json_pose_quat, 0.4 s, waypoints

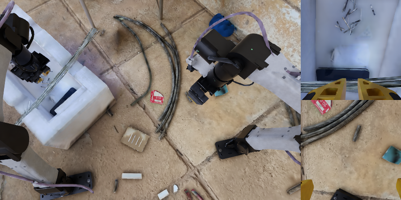R 210 -223 211, 14 9 -99, 53 -85 0, 94. L 390 337 200, 10 14 -98, 68 -73 -3, 12. Camera -3 -1 796, 33 -4 -94, -21 -98 -3
{"right": {"position": [0.210, -0.223, 0.211], "rotation": [0.023, -0.958, -0.276, -0.077], "gripper": 0.094}, "left": {"position": [0.390, 0.337, 0.200], "rotation": [0.048, -0.927, -0.365, -0.073], "gripper": 0.012}}

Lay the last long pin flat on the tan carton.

{"left": {"position": [0.429, 0.394, 0.119], "rotation": [0.094, -0.845, -0.518, -0.091], "gripper": 0.011}}
